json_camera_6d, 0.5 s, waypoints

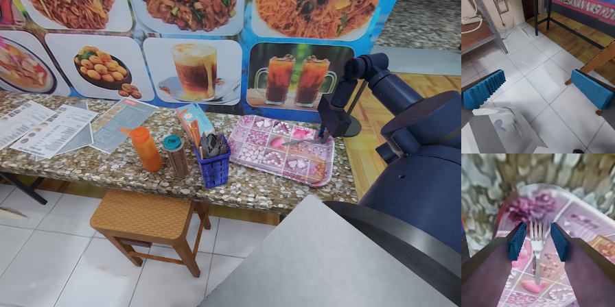R 378 -66 907, 0 64 77, 9 77 -63, 34. L -648 536 652, -51 1 86, 75 -49 44, 91. Base. Head -42 50. Camera 682, -1 -64 -76
{"right": {"position": [0.378, -0.066, 0.907], "rotation": [0.996, -0.073, 0.060, 0.094, 0.767, -0.635], "gripper": 0.034}, "left": {"position": [-0.648, 0.536, 0.652], "rotation": [-0.429, -0.871, -0.241, 0.749, -0.492, 0.444], "gripper": 0.091}, "base": [0.000, 0.000, 0.000], "head": [-0.734, 0.873]}

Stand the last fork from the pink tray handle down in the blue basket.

{"right": {"position": [0.378, -0.058, 0.917], "rotation": [0.996, -0.072, 0.058, 0.092, 0.769, -0.633], "gripper": 0.034}, "left": {"position": [-0.648, 0.536, 0.651], "rotation": [-0.428, -0.871, -0.241, 0.749, -0.491, 0.444], "gripper": 0.091}, "base": [0.000, 0.000, 0.000], "head": [-0.734, 0.873]}
